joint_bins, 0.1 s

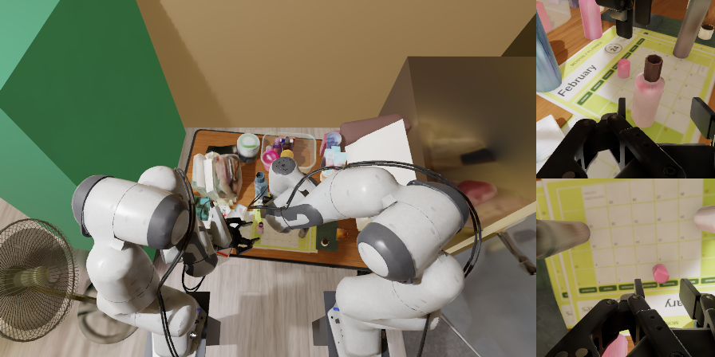R joints -10 4 44 -149 -8 150 52, 354 -53 87, -1 -2 -100, 21 98 -2, 40. L joints -17 11 -1 -169 -133 116 -1, 286 48 60, 35 -83 -44, -92 -40 2, 65. Camera -92 5 1207, 47 -1 -88, -1 -100 1

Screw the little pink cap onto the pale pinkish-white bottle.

130 132 125 129 121 130 133 117 128 130 126 130 126 129 127 187
